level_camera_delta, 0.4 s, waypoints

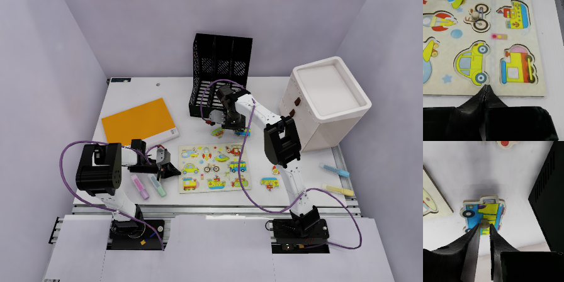R 116 909 593, 2 99 13, 8 -13 99, 12. L -154 933 394, 96 29 6, 9 -11 -99, 0. Camera 957, -2 86 51, 100 2 0

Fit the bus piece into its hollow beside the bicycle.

R490460440502491501488 L496510496497499507500
